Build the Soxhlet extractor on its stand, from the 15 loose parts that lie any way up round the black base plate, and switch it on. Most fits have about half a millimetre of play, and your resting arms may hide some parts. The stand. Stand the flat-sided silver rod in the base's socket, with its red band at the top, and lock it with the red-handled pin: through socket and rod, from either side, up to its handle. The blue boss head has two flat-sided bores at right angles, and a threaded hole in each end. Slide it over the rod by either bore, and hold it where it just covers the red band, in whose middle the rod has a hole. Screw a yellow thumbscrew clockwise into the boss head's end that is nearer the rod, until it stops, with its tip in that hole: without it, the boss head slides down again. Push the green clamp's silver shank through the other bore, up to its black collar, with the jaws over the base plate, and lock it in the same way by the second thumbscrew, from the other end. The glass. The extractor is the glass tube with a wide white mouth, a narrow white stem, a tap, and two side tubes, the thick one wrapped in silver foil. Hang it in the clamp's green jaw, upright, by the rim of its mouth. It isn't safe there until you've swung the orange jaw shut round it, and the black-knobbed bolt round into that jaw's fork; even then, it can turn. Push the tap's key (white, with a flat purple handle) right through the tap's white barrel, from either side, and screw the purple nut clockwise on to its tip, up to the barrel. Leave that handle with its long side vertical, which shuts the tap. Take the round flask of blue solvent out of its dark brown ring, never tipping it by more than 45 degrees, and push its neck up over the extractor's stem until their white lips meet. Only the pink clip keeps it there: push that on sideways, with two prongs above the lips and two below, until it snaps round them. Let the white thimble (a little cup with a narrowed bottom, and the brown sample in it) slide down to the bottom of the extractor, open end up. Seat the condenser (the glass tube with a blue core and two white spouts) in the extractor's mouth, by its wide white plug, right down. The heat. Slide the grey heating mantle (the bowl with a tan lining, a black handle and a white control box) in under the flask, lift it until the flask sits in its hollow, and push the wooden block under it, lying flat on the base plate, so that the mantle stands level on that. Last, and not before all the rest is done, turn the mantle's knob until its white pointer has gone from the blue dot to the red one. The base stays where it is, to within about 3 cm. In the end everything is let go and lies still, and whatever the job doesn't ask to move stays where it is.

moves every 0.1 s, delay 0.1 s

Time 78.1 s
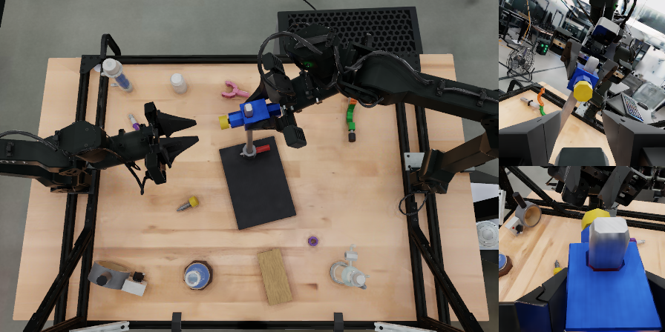C578 R497661310416551480476498597042 L473660304597500525522453414040

R500501500500500500514
R500502500
hold
hold
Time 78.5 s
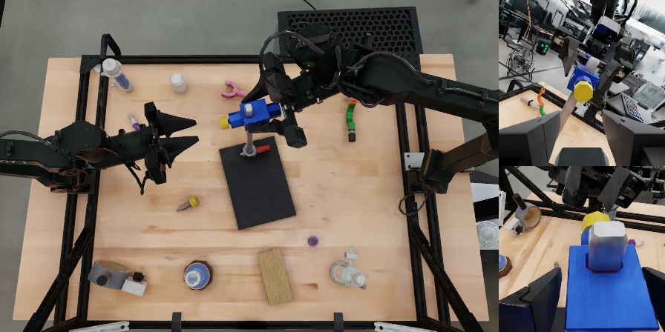C578 R497660310416550480476498597056 L473660304597500525522453414040

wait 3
R512494503
R525487506500501499500
R528484507
R530490508505501496500
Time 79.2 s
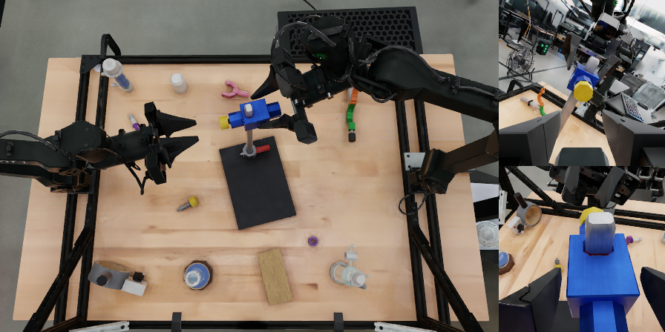C578 R504656313416551481477498597056 L473660304597500525522453414040

R533496509509502493500
R531498508510503493500
R530506510512502493500
R530514511515500491500
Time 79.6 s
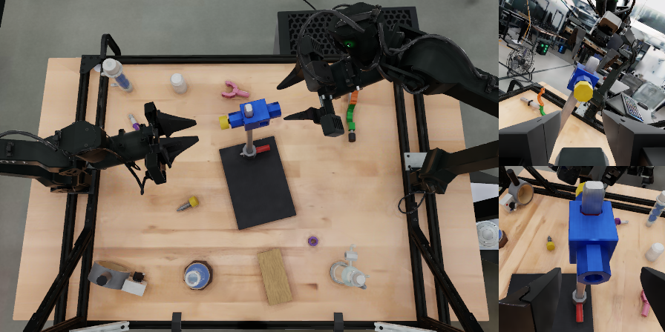C578 R515655316420559489478489597056 L473660304597500525522453414040

R521511508511499493500
R518514507511498493500
R521521509514497492500
R523527510517494490500
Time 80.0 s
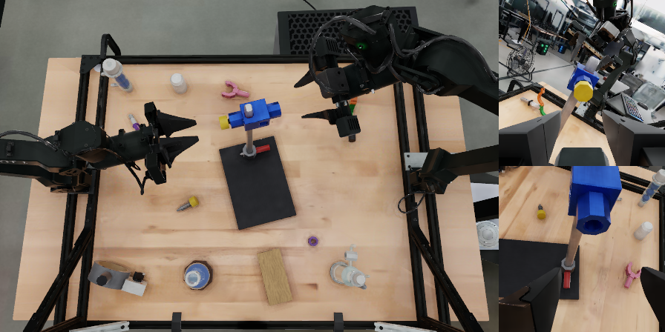C578 R526662319429570499472473592056 L473660304597500525522453414040

R522528511517494489500
R521529510516492489500
R521531509516492488500
R512519506510495493500
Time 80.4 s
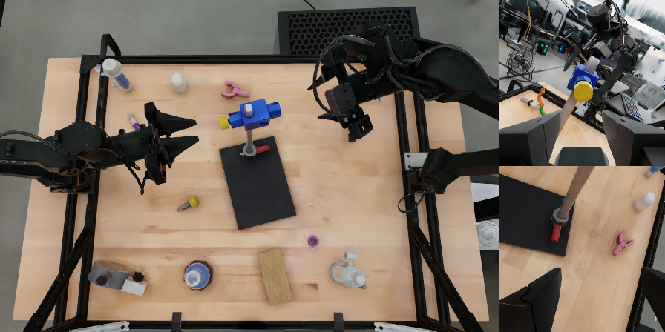C578 R535674323440579508457459580056 L473660304597500525522453414040

R511518505509494493500
R515524506511492491500
R512519505508494493500
R513519505508494493500
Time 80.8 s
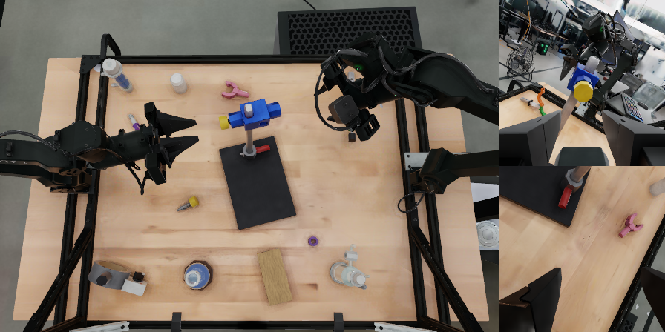C578 R540682325448584513445455570056 L473660304597500525522453414040

R515524506510492491500
R511518504508494493500
R512518505508494492500
R516524506510491490500
